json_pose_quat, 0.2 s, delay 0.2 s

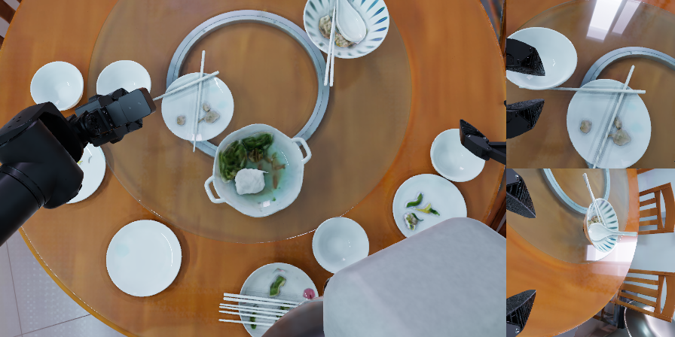R 377 -343 215, 79 21 -58, 26 -97 0, 92. L 515 333 111, 46 -24 -85, -87 -28 -40, 31. Camera 169 123 1002, 19 -3 -98, -14 -99 0
{"right": {"position": [0.377, -0.343, 0.215], "rotation": [0.061, -0.882, -0.116, -0.453], "gripper": 0.092}, "left": {"position": [0.515, 0.333, 0.111], "rotation": [0.052, -0.755, 0.597, -0.267], "gripper": 0.031}}

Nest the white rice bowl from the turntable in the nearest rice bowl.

{"left": {"position": [0.521, 0.336, 0.092], "rotation": [0.051, -0.755, 0.596, -0.266], "gripper": 0.030}}
